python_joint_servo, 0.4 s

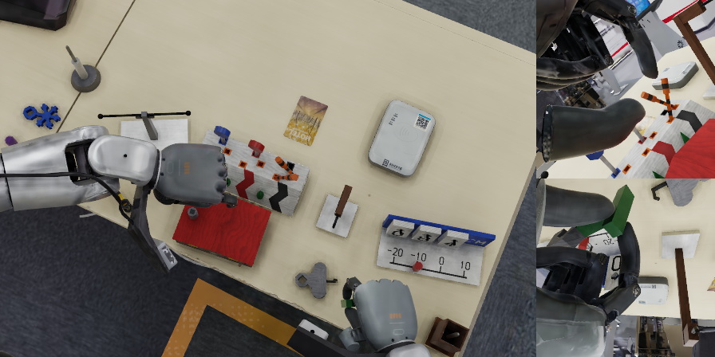R joints -14 -22 51 -100 53 11 12, 310 -58 103, -5 25 -97, 63 76 16, 4, tips -22 156 33, -10 161 82, -19 121 31, -40 123 35, -59 115 34. L joints -40 49 -65 -98 -45 -2 -21, 345 191 150, 27 -18 -95, -35 90 -27, 26, tips 44 -120 86, 40 -152 120, 16 -111 61, -1 -116 67, -23 -112 66. Camera 140 -5 1228, 25 13 -96, 47 -88 0
right.servo_j([-0.238, -0.386, 0.894, -1.748, 0.926, 0.193, 0.218])
right.gripper.move(0.004)
right.move_thumb(-0.022, 0.156, 0.033)
right.move_index(-0.010, 0.161, 0.082)
right.move_middle(-0.019, 0.121, 0.031)
right.move_ring(-0.040, 0.123, 0.035)
right.move_little(-0.059, 0.115, 0.034)
left.servo_j([-0.701, 0.862, -1.143, -1.711, -0.794, -0.036, -0.363])
left.gripper.move(0.026)
left.move_thumb(0.044, -0.120, 0.086)
left.move_index(0.040, -0.152, 0.120)
left.move_middle(0.016, -0.111, 0.061)
left.move_ring(-0.001, -0.116, 0.067)
left.move_little(-0.023, -0.112, 0.066)

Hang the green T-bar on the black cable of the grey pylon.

right.servo_j([-0.319, -0.389, 0.953, -1.729, 1.005, 0.170, 0.124])
right.gripper.move(0.000)
right.move_thumb(-0.023, 0.156, 0.033)
left.servo_j([-0.907, 0.737, -1.154, -1.806, -0.743, -0.435, -0.303])
left.gripper.move(0.031)
left.move_index(0.040, -0.152, 0.119)
